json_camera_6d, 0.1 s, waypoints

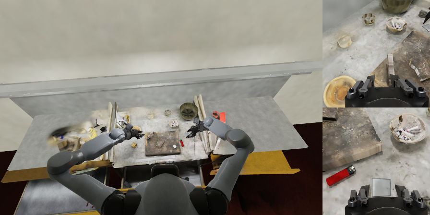R 234 243 1400, -46 43 77, 30 -75 59, 57. L -151 214 1283, 49 9 87, 71 54 -46, 34. Camera 1258, -2 -63 -78
{"right": {"position": [0.234, 0.243, 1.400], "rotation": [-0.835, -0.503, -0.221, 0.295, -0.750, 0.592], "gripper": 0.057}, "left": {"position": [-0.151, 0.214, 1.283], "rotation": [0.510, -0.838, -0.195, 0.710, 0.538, -0.455], "gripper": 0.034}}

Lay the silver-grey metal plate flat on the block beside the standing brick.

{"right": {"position": [0.235, 0.244, 1.400], "rotation": [-0.837, -0.500, -0.221, 0.294, -0.753, 0.589], "gripper": 0.042}, "left": {"position": [-0.152, 0.214, 1.284], "rotation": [0.514, -0.838, -0.184, 0.710, 0.536, -0.457], "gripper": 0.034}}
